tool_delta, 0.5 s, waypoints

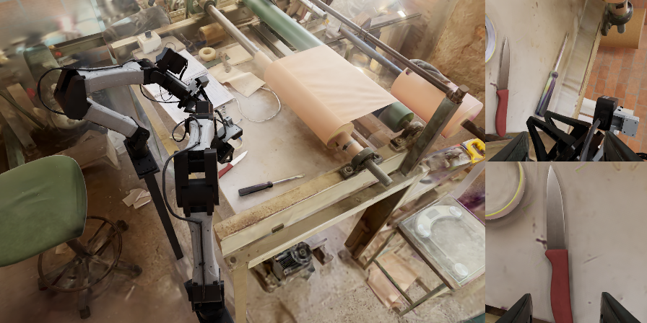R -66 843 728, 30 90 31, 71 0 -70, 44. L -130 743 857, 81 47 -35, 43 -88 -19, 49. Camera 937, 0 77 64, 100 1 0

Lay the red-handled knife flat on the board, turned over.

R497500504499498500501 L500500500500500500501
